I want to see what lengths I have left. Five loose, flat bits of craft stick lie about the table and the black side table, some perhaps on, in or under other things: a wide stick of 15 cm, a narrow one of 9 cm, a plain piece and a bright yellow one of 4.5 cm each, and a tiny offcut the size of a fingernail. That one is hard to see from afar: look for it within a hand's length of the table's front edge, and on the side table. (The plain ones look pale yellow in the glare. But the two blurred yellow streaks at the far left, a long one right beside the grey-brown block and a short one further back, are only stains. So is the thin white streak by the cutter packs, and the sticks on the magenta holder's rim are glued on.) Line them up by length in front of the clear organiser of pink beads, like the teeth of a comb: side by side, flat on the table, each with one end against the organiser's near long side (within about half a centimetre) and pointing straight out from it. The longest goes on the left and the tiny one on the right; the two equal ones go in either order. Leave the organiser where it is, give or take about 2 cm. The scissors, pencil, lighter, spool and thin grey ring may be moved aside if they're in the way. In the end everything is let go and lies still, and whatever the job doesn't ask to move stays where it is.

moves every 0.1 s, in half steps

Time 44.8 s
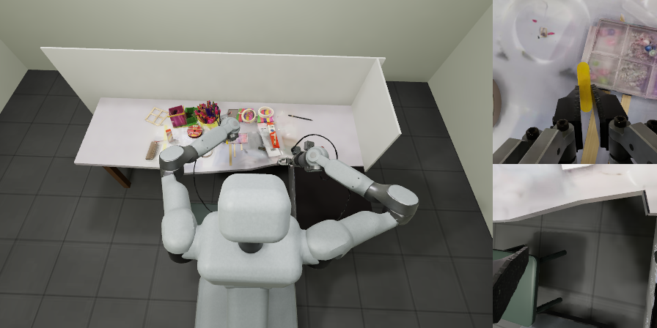C561 R553808418470590532595531504099e634716325 L474825466490594533596500529009e426729373

L593512470499540497492
L578518473498534499492
L547516483500522500492
L535512487500516500492
L516508493500508500492
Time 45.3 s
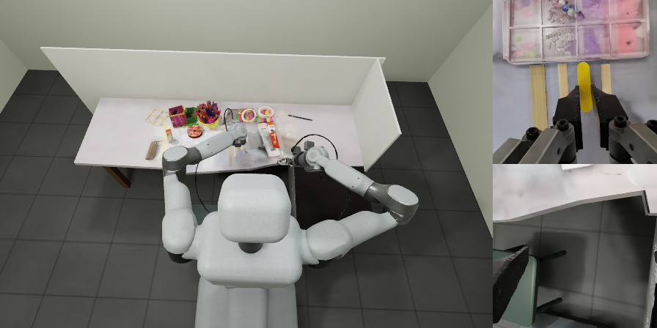C561 R553808418470590532595531504099e634716325 L488827461498594534600499507009e428730373

L506504497
hold
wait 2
L500514500
L499526502
L497526501
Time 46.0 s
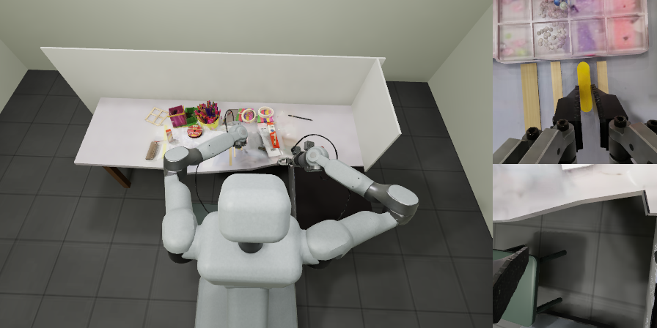C561 R553808418470590532595531504099e634716325 L489831461499594534600499506009e429730373

L496520502
L498512503
L500510500e509490505
L500506500500500500514e506488506
L498504499499502502510
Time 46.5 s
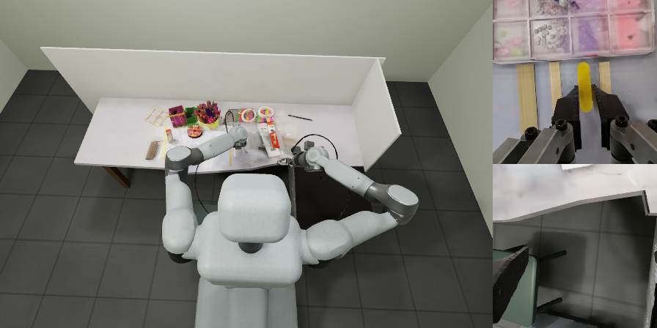C561 R553808418470590532595531504099e634716325 L489832462499594535600499506014e430730374

L498504499499500502507
L499504497
L498504496
L497504498
L497504498
L498482496
L498460496
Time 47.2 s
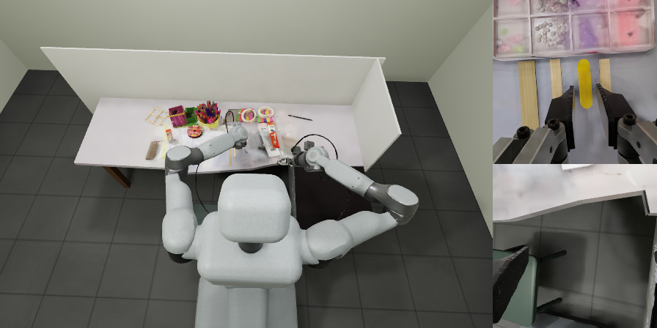C561 R553808418470590532595531504099e634716325 L489831461498594534600500506018e428729373

L484450500500516500505
L471452502501532498505
L439454498502544501500
L427452491502554501500
L416466489500558500500e431394484
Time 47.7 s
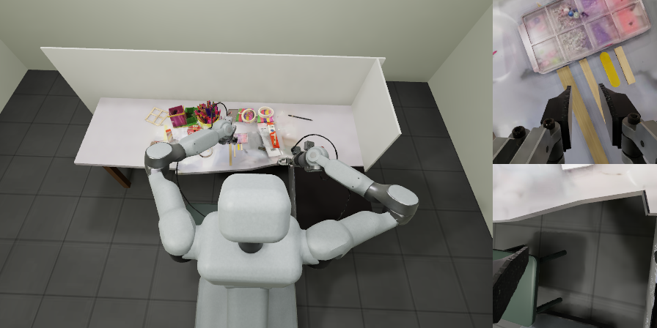C561 R553808418470590532595531504099e634716325 L479820459513594532595498469022e413717370

L410484488500558500500e450396488
L391494489502560505500
L386498491502556505500
L398506493501554503500
L402514495501556503500e502478501
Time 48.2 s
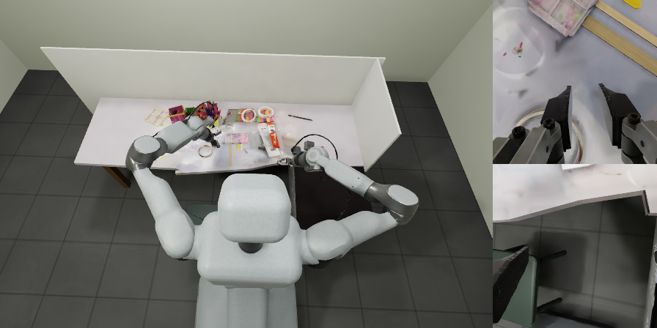C561 R553808418470590532595531504099e634716325 L457820455528594521563498422022e404703367

L412522496501546503500e512496507
L424524501500536504500
L455520502501526503500
L466516504501516503500
L485506503500508500500
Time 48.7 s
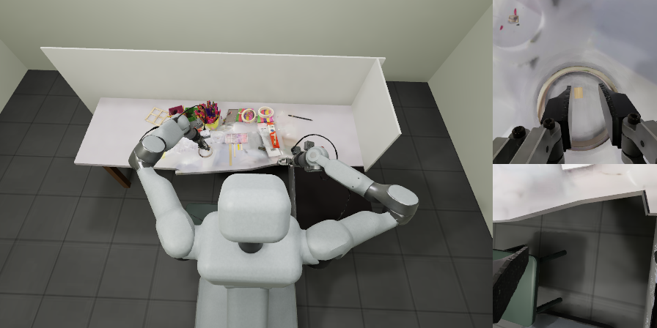C561 R553808418470590532595531504099e634716325 L444824454532594513539499408022e407704369

L493502505
hold
hold
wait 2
L503518499
L502536497
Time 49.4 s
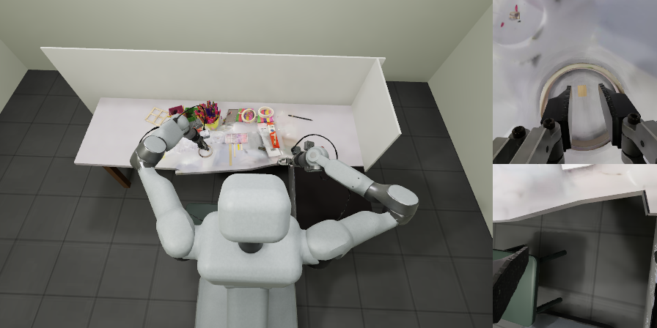C561 R553808418470590532595531504099e634716325 L443827454532594513539499408022e408706369

L503538495
L500528500
L500516504
L501512503
L502508504
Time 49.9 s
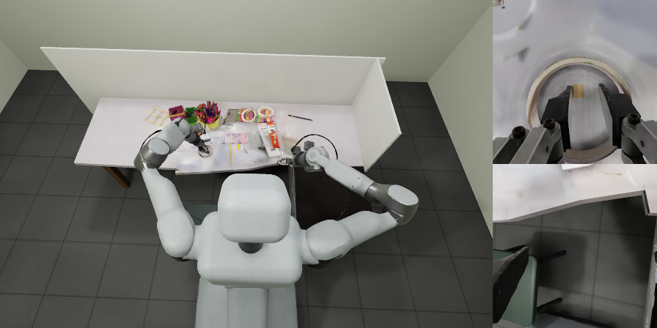C561 R553808418470590532595531504099e634716325 L443832454532594513539499408022e410710370

L502508504
L501508498500500500494
L500508496500500500494
L500508496500500500480
L500508496499500502483
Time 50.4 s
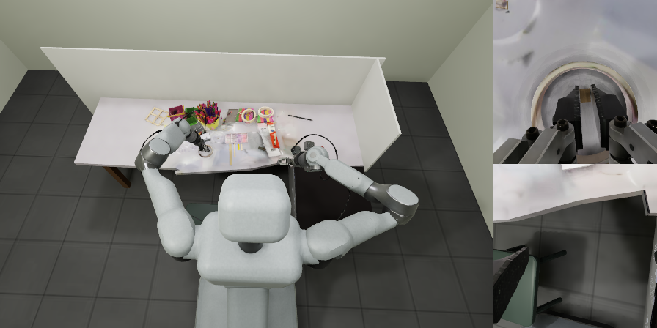C561 R553808418470590532595531504099e634716325 L444833455532594513539500408008e410710370

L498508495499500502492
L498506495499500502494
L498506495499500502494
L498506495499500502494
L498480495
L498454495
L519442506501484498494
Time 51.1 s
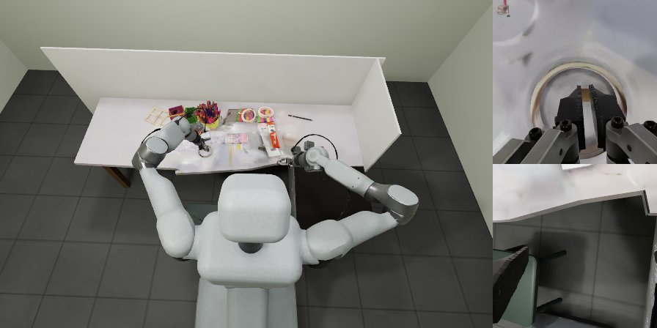C561 R553808418470590532595531504099e634716325 L444828454531594514541500409003e408707370

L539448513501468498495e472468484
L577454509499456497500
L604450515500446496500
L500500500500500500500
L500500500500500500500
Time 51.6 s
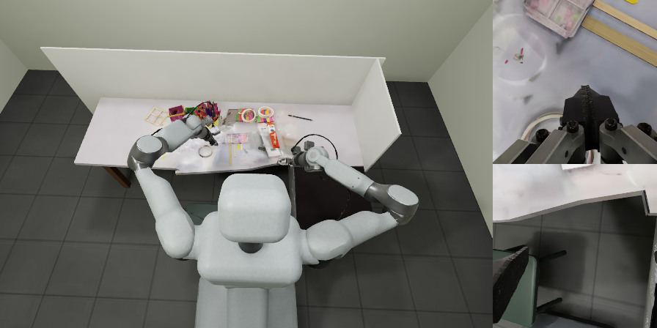C561 R553808418470590532595531504099e634716325 L454821457526594522563500423000e406703368

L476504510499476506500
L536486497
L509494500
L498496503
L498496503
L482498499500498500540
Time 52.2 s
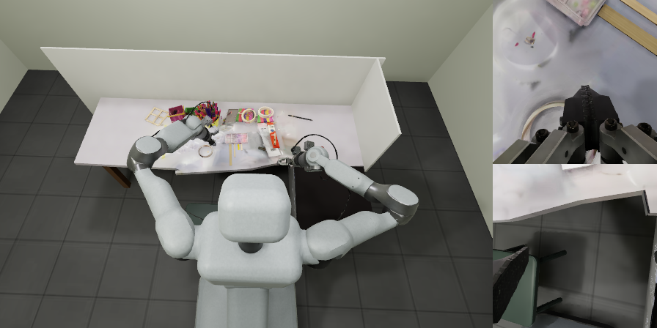C561 R553808418470590532595531504099e634716325 L455821457525594522568500426004e404703367

L467500493500498500540
L450502488500500500537
L447506484500500500517
L457504487500500500506e489480491
L472502489e497478498
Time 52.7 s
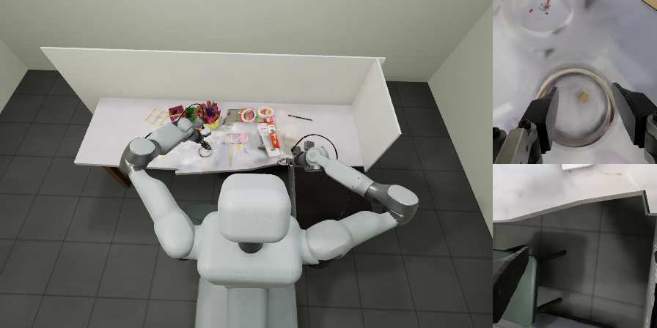C561 R553808418470590532595531504099e634716325 L444822455525594523568500427044e400702364

L484500496
hold
hold
hold
L503502499500510500478
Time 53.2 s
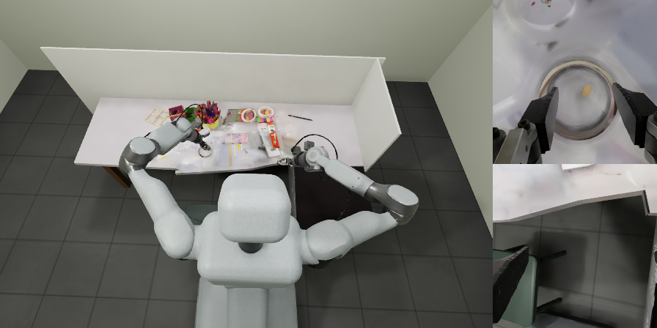C561 R553808418470590532595531504099e634716325 L443822454525594522566500425042e401701365

L504504498500522500478
L498510499500538500484
L497518498500550500500
L491522500502554501500
L491522500502556501500
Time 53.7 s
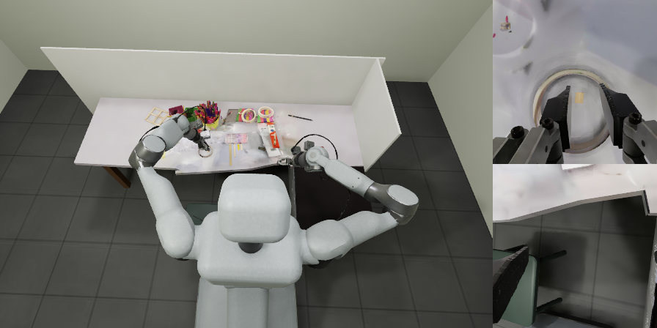C561 R553808418470590532595531504099e634716325 L445824452534593510529499404023e408704369

L489526503499532502500
L489530507
L495528502
L498522499
L500516500
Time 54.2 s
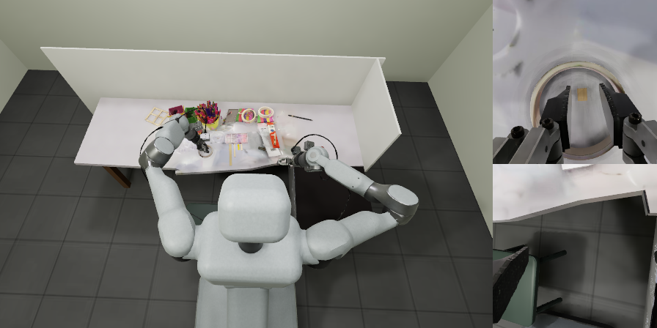C561 R553808418470590532595531504099e634716325 L444830453534594506521499402023e414711372

L502514501
L502512501
L502510501e495512497
L502506501
hold
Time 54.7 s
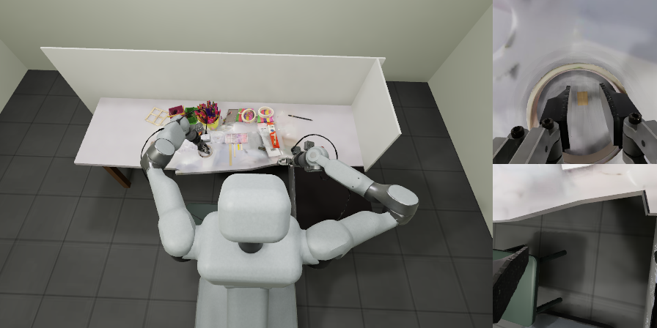C561 R553808418470590532595531504099e634716325 L444832453534594506520499402023e414714372

hold
L496500500
L496500500
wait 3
L497496501
L496492500
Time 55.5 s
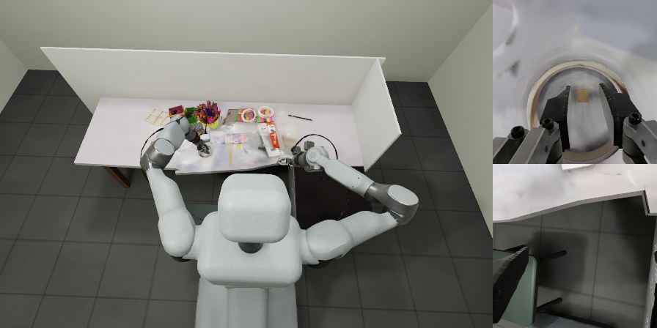C561 R553808418470590532595531504099e634716325 L444832453534594506521499402023e414714372

L497494501500500500494
L500498500501500498494
L502502501500500500495
L502504501
L503504499
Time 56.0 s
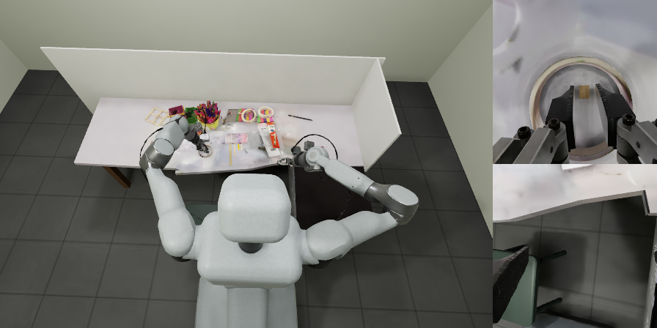C561 R553808418470590532595531504099e634716325 L443832453534594506521499402017e413713371

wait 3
L503502499
L500504500
L500506500
hold
hold
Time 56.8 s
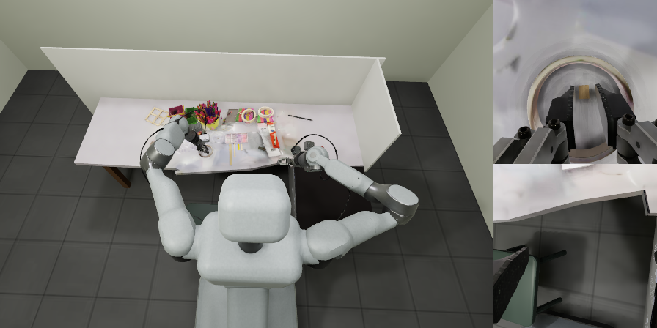C561 R553808418470590532595531504099e634716325 L443833453534594506521499402017e413714371

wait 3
L499502497503500499500
L499504497
L498506496
L498506496
L496506495499500502484
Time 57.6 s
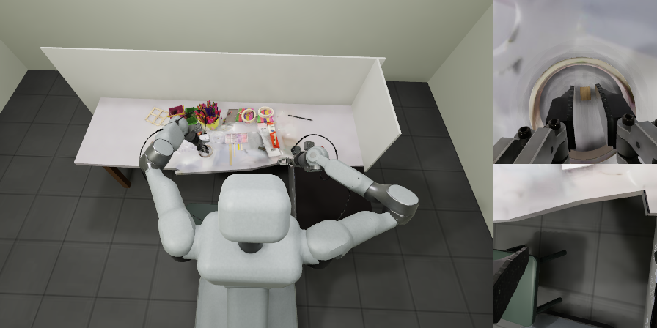C561 R553808418470590532595531504099e634716325 L443833453535594508521500402013e413714371

L496506495499500502484
L498506496499500502492
L498504496499500502494
L498504496499500502494
L498504496499500502494
L498504496
L498504496
L498504496
L498504496
L498504496
L498504496
L498504496
L498504496
L498504496
L498504496
L498504496
L498504496
L498504496
L498494496
L498482496
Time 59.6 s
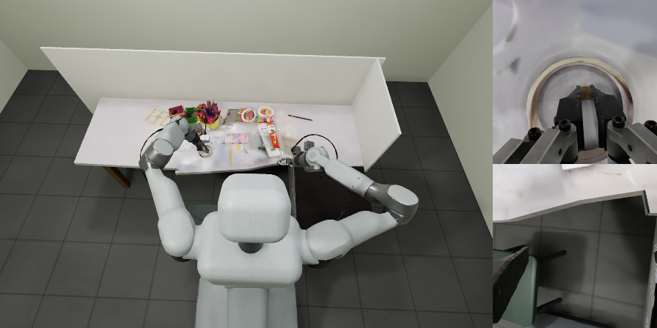C561 R553808418470590532595531504099e634716325 L443832453534594507521500402007e412713371

L498468499
L495456504
L517462507501484498494
L538472510501470498494
L571478513501458498494
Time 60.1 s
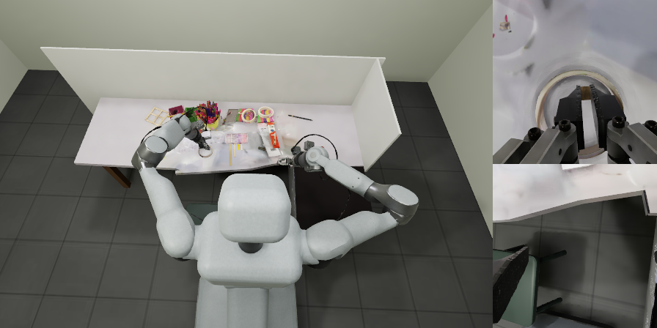C561 R553808418470590532595531504099e634716325 L447826455531594513538501407007e409707370

L587476517501448498494
L598482514499446497494e493504496
L596488513500446496494e503518502
L601494513500446496494
L597498511501446498494
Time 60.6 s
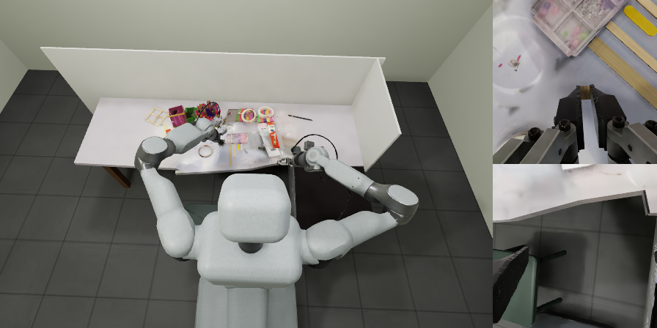C561 R553808418470590532595531504099e634716325 L468824460520594528580501440007e411709371

L602496514499446497494
L599496512499446497494e568528527
L594500521501446498494
L586506523501444498494
L572514520501450498494
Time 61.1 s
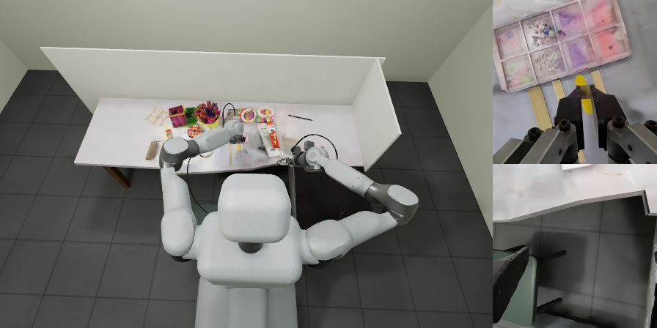C561 R553808418470590532595531504099e634716325 L491825464504594534599500487007e429718376

L560518516500460500494
L536516514500472500494
L523510513501480498494
L501504510500488500494
L500498504
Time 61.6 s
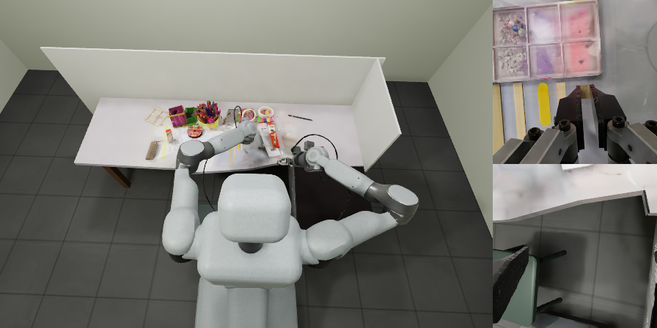C561 R553808418470590532595531504099e634716325 L499828466498594534600500506007e442724378

L498496503
L498496503
L498496503
L501496503
L501496503
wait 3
L499510506
L497522510501502498494
L495526504
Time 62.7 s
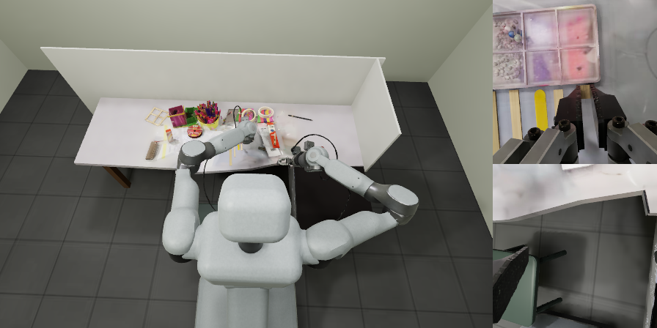C561 R553808418470590532595531504099e634716325 L499830467499594535600499505007e443725377

L493524501
L498516499
L498512499
L498508499
L498504499
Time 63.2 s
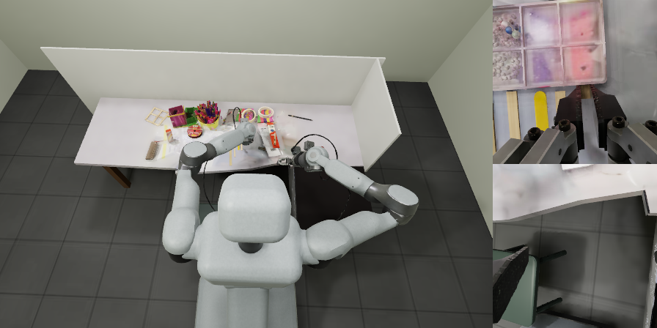C561 R553808418470590532595531504099e634716325 L498832468499594535600499506007e444726377

L498504499
L498504499
L498504499
L499504497
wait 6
L501502498499500502514
L501502498500500500509
L501502498500500500507
hold
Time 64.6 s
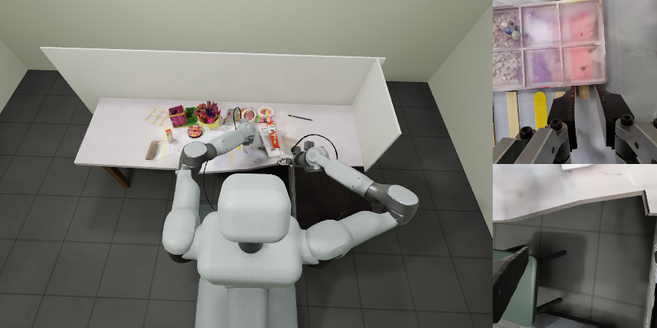C561 R553808418470590532595531504099e634716325 L498832468498594535600500505015e444726377

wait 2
L498494496
L498486495
L498468499
L499452506
L485438494503500499540
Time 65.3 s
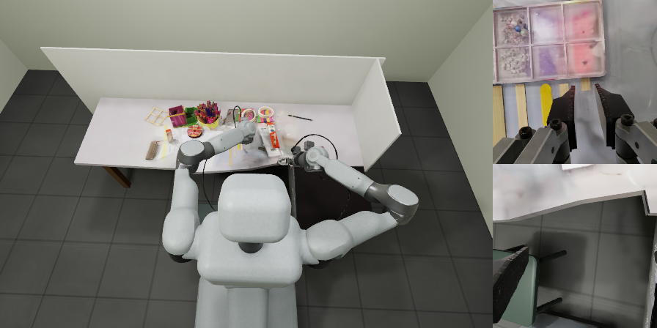C561 R553808418470590532595531504099e634716325 L497827466498594534600501505021e440723377

L472434477503500499540
L463432468501500498540
L468428463501502498540
L478442474503502499540
L488458484503502499530
